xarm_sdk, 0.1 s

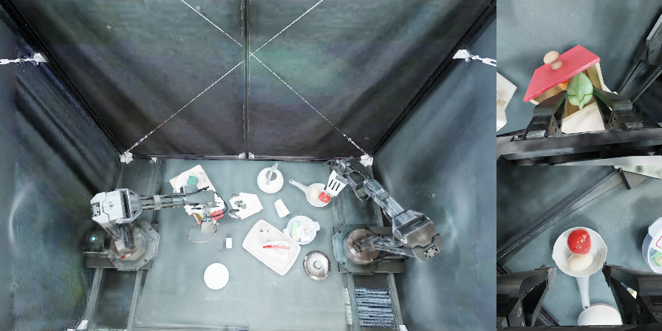R 224 -351 149, -2 -1 -100, -83 55 1, 55. L 148 185 84, 11 27 -96, -19 95 25, 43. Camera -228 -13 1246, 45 0 -89, 1 -100 0
right.set_servo_cartesian([223.9, -351.2, 148.8, 179.4, -0.9, -123.5])
right.set_gripper_position(766)
left.set_servo_cartesian([148.3, 185.4, 83.7, 165.6, 8.9, -170.9])
left.set_gripper_position(592)

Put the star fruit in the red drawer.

right.set_gripper_position(772)
left.set_servo_cartesian([156.6, 193.6, 74.5, 164.4, 11.5, -161.3])
left.set_gripper_position(367)
